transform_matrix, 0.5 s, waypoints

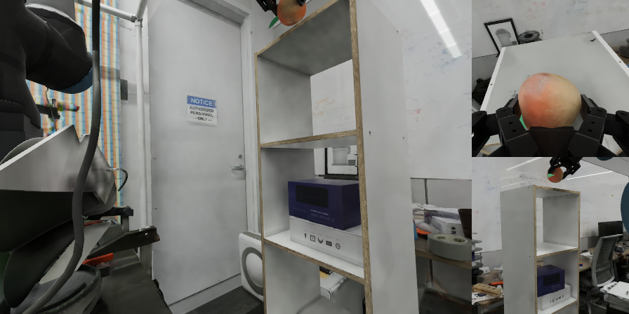R 594 -123 365, 84 0 -54, -10 -98 -15, 67. Camera 146 -461 -56, 58 81 3, 81 -58 -4
matrix: 0.534 -0.097 0.840 0.594 -0.177 -0.984 -0.001 -0.123 0.827 -0.148 -0.542 0.365; gripper: 0.067

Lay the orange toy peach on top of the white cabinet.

matrix: 0.534 -0.097 0.840 0.650 -0.177 -0.984 -0.001 -0.122 0.827 -0.148 -0.543 0.337; gripper: 0.027
